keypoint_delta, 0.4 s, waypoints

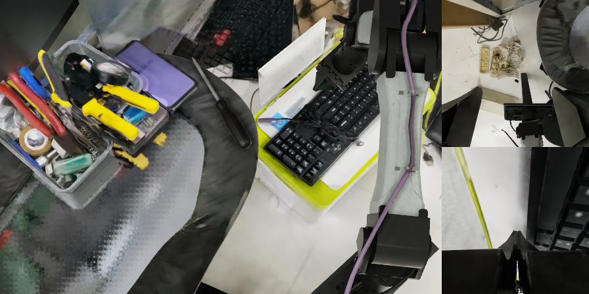R 226 1051 618, -17 96 21, 68 27 -68, 0. L -459 513 -72, -30 89 35, 76 0 65, 87. Camera 1215, 0 92 40, 100 0 0

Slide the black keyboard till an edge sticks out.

R506499493509502500510500501 L500500500
